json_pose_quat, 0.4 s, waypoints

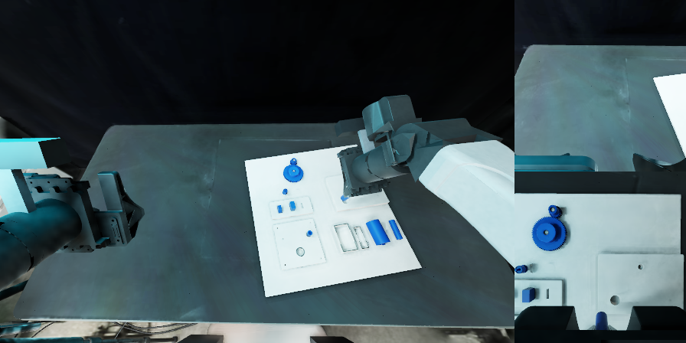R 434 -197 102, 33 6 -94, 18 -98 0, 13. L 338 258 233, 75 2 -67, 2 -100 -1, 74. Camera 232 14 552, 51 3 -86, 1 -100 -2
{"right": {"position": [0.434, -0.197, 0.102], "rotation": [0.016, -0.981, -0.087, -0.172], "gripper": 0.013}, "left": {"position": [0.338, 0.258, 0.233], "rotation": [0.008, -0.913, -0.009, -0.409], "gripper": 0.074}}

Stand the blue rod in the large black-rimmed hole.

{"right": {"position": [0.322, -0.092, 0.093], "rotation": [0.021, -0.983, -0.078, -0.164], "gripper": 0.000}, "left": {"rotation": [0.007, -0.913, -0.009, -0.408]}}
